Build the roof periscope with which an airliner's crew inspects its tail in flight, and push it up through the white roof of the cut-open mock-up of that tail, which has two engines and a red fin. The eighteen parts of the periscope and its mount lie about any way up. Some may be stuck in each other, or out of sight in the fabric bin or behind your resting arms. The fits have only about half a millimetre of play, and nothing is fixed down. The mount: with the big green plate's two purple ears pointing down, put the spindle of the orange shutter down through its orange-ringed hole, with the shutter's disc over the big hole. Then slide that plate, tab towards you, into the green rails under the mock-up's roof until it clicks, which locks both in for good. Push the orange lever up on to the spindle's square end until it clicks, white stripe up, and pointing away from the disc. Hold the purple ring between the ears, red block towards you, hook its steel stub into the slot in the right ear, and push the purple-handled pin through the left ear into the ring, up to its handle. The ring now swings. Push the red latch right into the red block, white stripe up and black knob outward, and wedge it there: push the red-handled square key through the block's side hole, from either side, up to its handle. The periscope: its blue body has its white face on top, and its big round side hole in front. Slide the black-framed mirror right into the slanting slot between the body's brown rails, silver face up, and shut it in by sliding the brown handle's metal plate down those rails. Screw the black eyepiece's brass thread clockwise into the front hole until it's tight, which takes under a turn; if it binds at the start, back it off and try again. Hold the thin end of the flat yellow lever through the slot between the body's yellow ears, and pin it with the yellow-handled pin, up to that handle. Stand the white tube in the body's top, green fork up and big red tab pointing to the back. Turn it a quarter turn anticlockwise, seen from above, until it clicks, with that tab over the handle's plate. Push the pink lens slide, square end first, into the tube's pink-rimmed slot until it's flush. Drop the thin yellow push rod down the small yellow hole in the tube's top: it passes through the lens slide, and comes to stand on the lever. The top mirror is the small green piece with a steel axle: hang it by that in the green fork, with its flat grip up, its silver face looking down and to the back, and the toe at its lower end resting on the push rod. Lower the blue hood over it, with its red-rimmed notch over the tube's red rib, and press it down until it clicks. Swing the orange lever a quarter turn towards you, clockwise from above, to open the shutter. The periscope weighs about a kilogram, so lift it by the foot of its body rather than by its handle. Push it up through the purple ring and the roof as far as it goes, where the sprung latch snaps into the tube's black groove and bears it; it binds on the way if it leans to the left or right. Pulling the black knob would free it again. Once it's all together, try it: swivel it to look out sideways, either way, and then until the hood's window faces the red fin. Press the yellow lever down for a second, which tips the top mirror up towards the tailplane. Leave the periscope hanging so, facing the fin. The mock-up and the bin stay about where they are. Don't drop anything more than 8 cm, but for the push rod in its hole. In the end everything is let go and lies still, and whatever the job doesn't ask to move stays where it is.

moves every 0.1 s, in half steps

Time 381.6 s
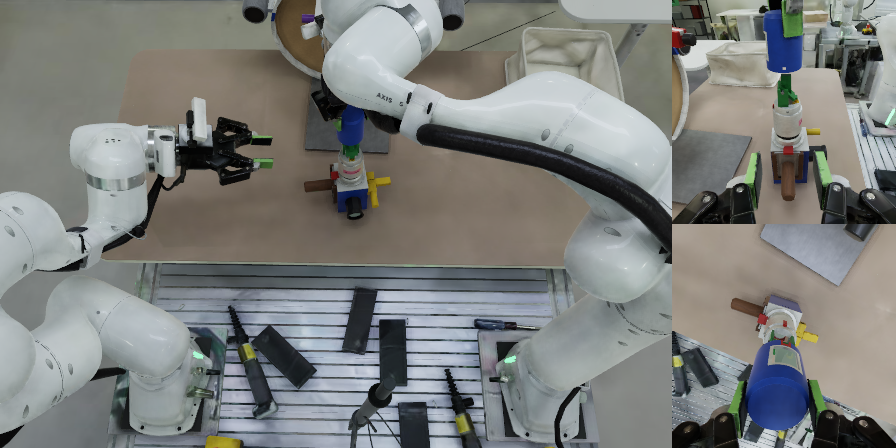C566 R505720399500600500589500545052e593665321 L467739395596523512513500401047e382669283

hold
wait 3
R501506498
R501512498498500499490
R501512498
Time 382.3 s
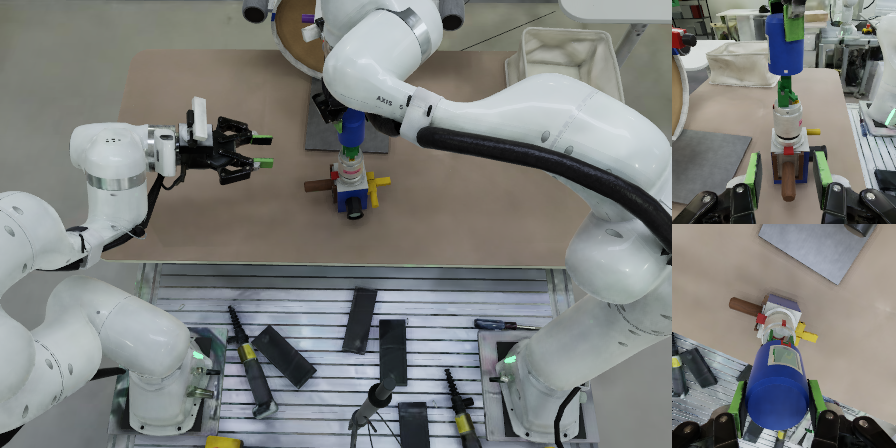C566 R505721399501600500589499545052e593665320 L467739395596523512513501401047e381669283

R500510500
R498512499
R500514497497500500490
R500512497
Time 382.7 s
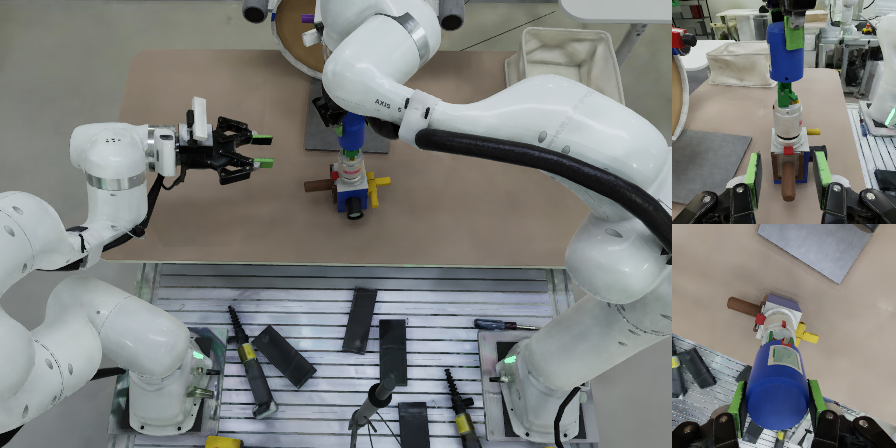C566 R506724399501600499589500545052e593665320 L467739395596523512513501401047e381669283

R500512500
R499512502
R500512500
R498512499
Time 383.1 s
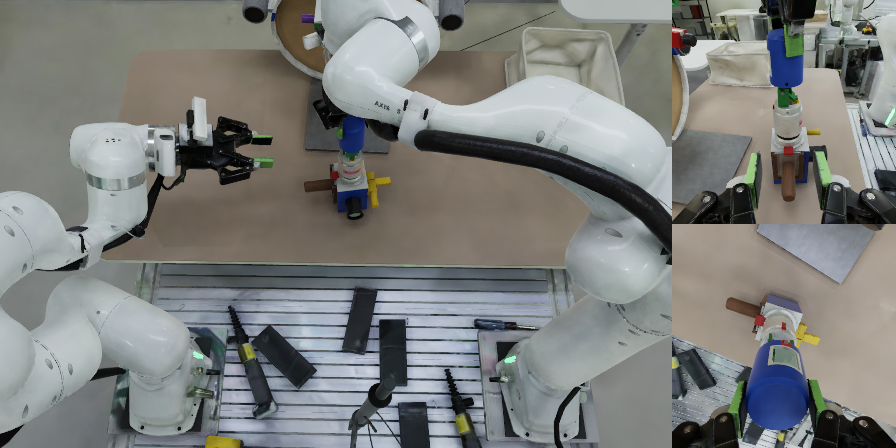C566 R506726399501600499589500545052e593665320 L467739395596523512513501401047e381669283

R498512499
R498512499
R498512499
R498510499
